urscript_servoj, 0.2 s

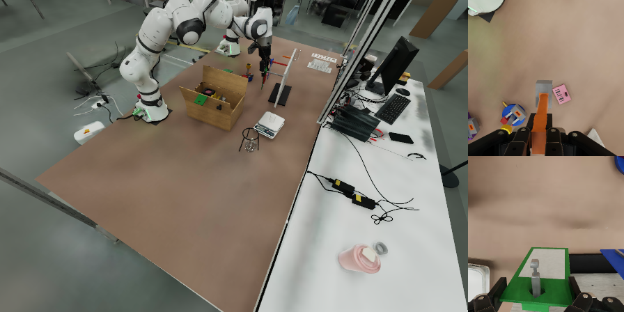R joints 18 39 41 -84 -39 118 -117, 515 13 202, 22 0 -98, -11 99 -2, 78. L joints -26 -42 6 -149 2 111 -146, 328 416 336, 6 -8 -100, 82 57 1, 15. Camera 847 -1159 868, -23 55 -81, 88 47 7
servoj([0.3084, 0.6858, 0.7138, -1.4619, -0.6808, 2.0558, -2.0465]) # right
rq_move(28) # right
servoj([-0.4601, -0.7303, 0.1088, -2.5946, 0.0410, 1.9385, -2.5514]) # left
rq_move(212) # left

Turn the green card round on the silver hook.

servoj([0.2759, 0.6318, 0.7448, -1.5460, -0.6438, 2.0803, -2.0259]) # right
rq_move(145) # right
rq_move(255) # left
